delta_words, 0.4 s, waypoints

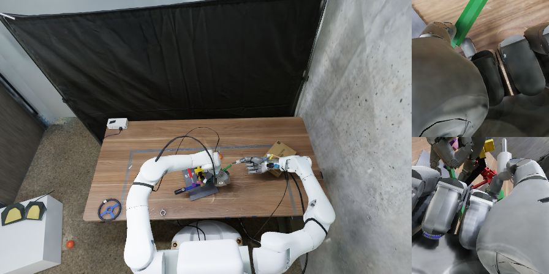R 170 1151 618, -94 -30 -16, 32 -94 -12, 12, tips -38 -153 229, -37 -174 230, -13 -144 130, 6 -146 130, 25 -150 123. L 54 1281 599, 10 69 72, 52 58 -62, 12, tips -32 151 232, -34 172 232, -12 143 138, 9 144 134, 28 149 125. Camera 1391, -1 83 56, 100 2 0

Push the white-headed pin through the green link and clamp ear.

R right 0 tipaway 0 close 12t500500500i500500500 L left 22 down 1 away 16 tipnear 1 ccw 28 close 12i500500500r500500500l500500500
